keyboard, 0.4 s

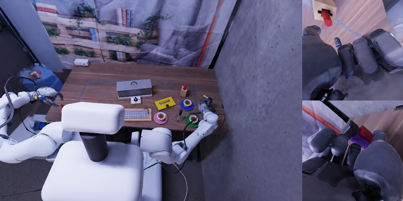R 470 1037 756, 75 20 63, 65 -5 -76, 49, tips -55 -134 242, -50 -192 241, -19 -135 144, 4 -133 147, 21 -137 140. L -682 931 686, -8 100 5, 17 -3 98, 39, tips -83 142 217, -83 191 217, -35 142 114, -14 142 109, 7 145 107. Camera 1100, 0 80 60, 100 0 0

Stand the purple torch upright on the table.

R> d1 r1 z13 thumb -2 5 0 index -2 -6 0
